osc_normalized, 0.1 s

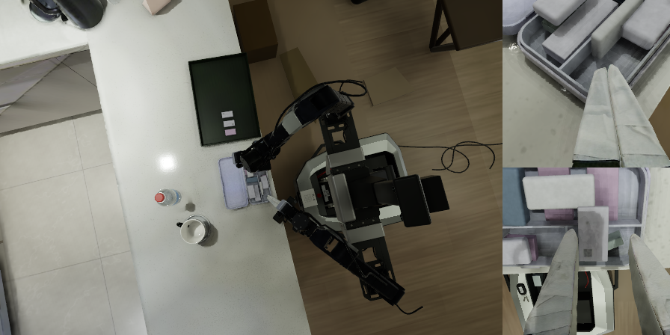R 342 -218 54, 25 1 -97, -5 -100 -2, 31. L 315 -57 21, 57 -72 -40, -79 -62 0, 0. Camera 389 -92 1234, -2 -9 -100, -97 23 0

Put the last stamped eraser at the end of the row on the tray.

[-0.003, 0.011, -0.009, -0.006, -0.009, 0.004, 0.38, 0.000, 0.000, 0.000, -0.002, -0.007, -0.005, 1.00]
